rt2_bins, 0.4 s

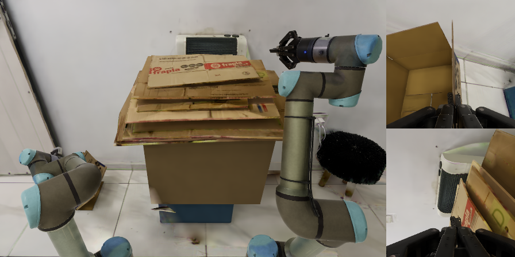R 328 -307 947, 80 54 -26, -21 -14 -97, 1. L 445 611 251, 54 -37 -76, -2 -90 43, 4. Camera -564 1 1213, 83 -1 -56, -1 -100 1

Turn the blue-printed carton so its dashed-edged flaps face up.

0 128 128 128 128 128 128 255 127 93 114 153 126 128 255
